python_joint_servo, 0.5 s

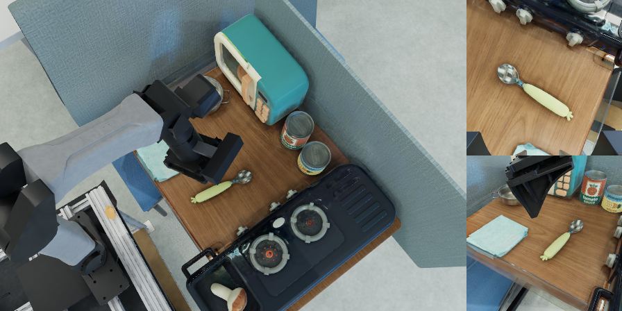R joints 10 95 68 -62 23 75, 285 21 97, 10 -38 -92, -92 -40 7, 35. Camera 226 -214 889, 17 24 -95, 81 -59 0
arm.servo_j([0.174, 1.651, 1.189, -1.074, 0.409, 1.314])
arm.gripper.move(0.035)

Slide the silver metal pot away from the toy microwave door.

arm.servo_j([0.351, 1.834, 1.419, -1.147, 0.385, 1.509])
